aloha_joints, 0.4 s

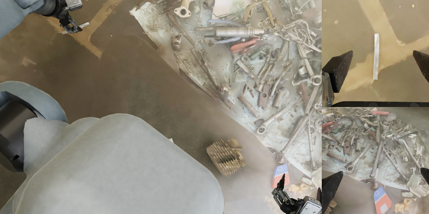R joints -121 50 42 114 32 -1 -6, 297 -333 231, 79 20 -57, 26 -97 1, 101. L joints 85 -29 -24 -77 -24 27 35, 315 528 93, 26 -13 -96, -49 -87 -2, 80. Camera 78 -5 1373, 13 10 -99, 60 -80 0
[1.480, -0.500, -0.425, -1.336, -0.414, 0.465, 0.619, 0.79, -2.119, 0.865, 0.737, 1.995, 0.553, -0.017, -0.101, 1.00]

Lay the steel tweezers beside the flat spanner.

[1.341, -0.482, -0.298, -1.210, -0.379, 0.432, 0.691, 0.74, -2.119, 0.865, 0.737, 1.995, 0.553, -0.017, -0.101, 1.00]
